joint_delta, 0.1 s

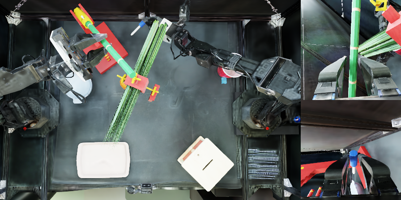R joints -37 18 21 10 -21 70, 352 2 161, 60 73 -34, -6 -38 -92, 16. L joints 33 -31 41 33 -29 16, 179 106 436, 29 -93 20, -57 -34 -74, 21. Camera -6 4 1005, 6 -2 -100, 0 -100 2

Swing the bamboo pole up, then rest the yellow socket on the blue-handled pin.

R504519456490417522484 L532488485502492465498
